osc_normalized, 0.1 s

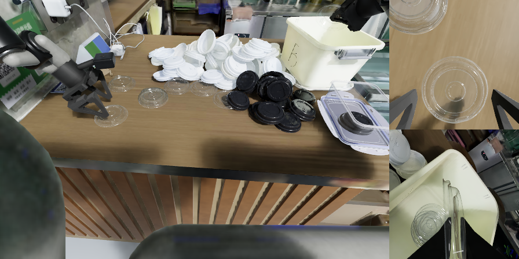R 701 -348 203, 85 15 -50, 48 -59 64, 10. L 479 306 43, 8 -46 -88, -98 -21 3, 82. Base. Camera 64 62 373, 70 0 -72, 1 -100 1

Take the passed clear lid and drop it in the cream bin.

[0.011, -0.035, -0.018, 0.043, 0.026, -0.051, 0.83, -0.004, -0.016, -0.011, -0.004, -0.004, 0.001, -0.84, 0.000, 0.000, 0.000]
